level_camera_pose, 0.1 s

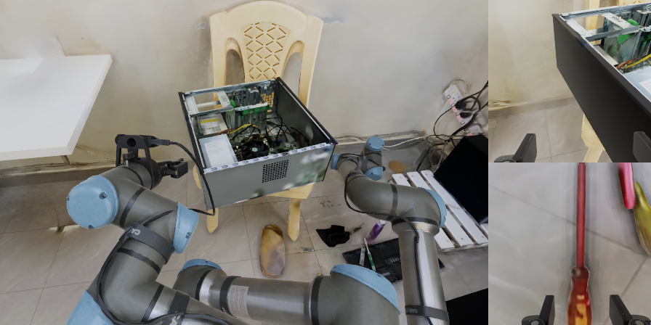R 630 1082 935, 13 97 19, -84 21 -51, 53. L -210 498 483, 8 54 84, 100 -2 -8, 88. Camera 1167, 0 72 69, 100 0 0
R657771484513597519416521449053 L447625371508554584600498492088

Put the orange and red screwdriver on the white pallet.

R657774485513597519416521450053
